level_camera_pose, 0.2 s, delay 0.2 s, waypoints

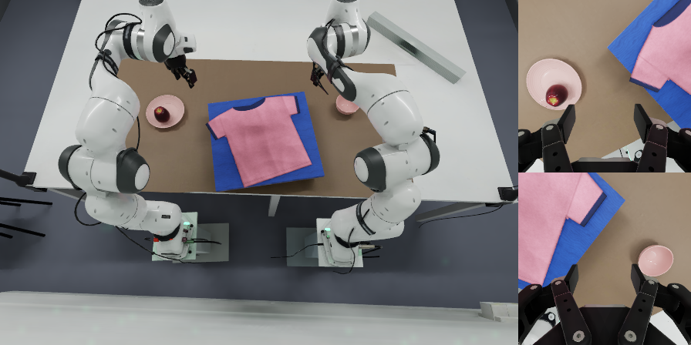R 252 871 713, 0 100 -2, 68 2 73, 71. L -306 861 692, 0 100 -2, 81 -1 -58, 71. Camera 1179, 0 94 33, 100 0 0
R563718428500600498568502573071 L423715423500600498581499442071

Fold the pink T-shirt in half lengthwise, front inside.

R550727433501600500537500593063 L433725422500600500567500426062
